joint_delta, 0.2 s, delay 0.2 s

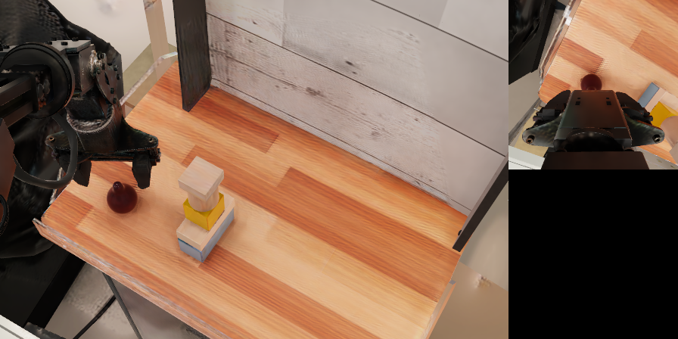R joints 31 8 34 1 48 1, 240 127 72, 2 -1 -100, 47 -88 2, 52. Camera 29 -154 631, 43 25 -86, 50 -86 0

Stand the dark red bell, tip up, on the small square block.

R500553517511430491501
